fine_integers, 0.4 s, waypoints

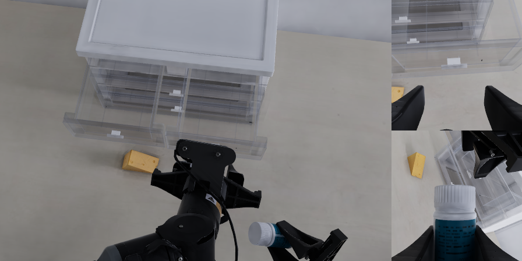R 209 -132 179, 69 67 -29, 62 -33 72, 31. L 300 -10 203, 67 -4 -74, -7 -100 -1, 55. Camera 99 -13 882, 36 5 -93, 14 -99 0
20879,-13170,17920,17210,17932,18475,3135,30011,-991,20284,29110,-1092,11200,5516

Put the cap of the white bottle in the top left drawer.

21537,-7297,20652,15728,20027,19513,1989,24424,4401,22636,27422,-7184,6663,5592
